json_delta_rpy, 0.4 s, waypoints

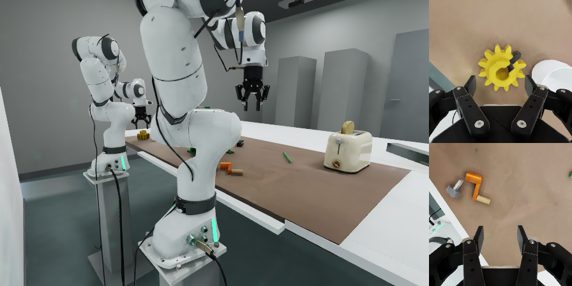R 343 -315 272, 0 -1 -100, 90 -43 0, 51. L 255 647 84, 2 1 -100, 79 -62 1, 75. Camera -346 -914 327, 62 75 -22, 77 -64 0

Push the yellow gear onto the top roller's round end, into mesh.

{"right": {"position": {"x": -0.7, "y": 0.1, "z": 0.4}, "rotation": {"roll": 0.2, "pitch": 0.0, "yaw": 0.2}}, "left": {"position": {"x": 5.1, "y": 2.9, "z": -19.9}, "rotation": {"roll": -0.7, "pitch": 0.1, "yaw": -0.1}, "grip": 0.86}}
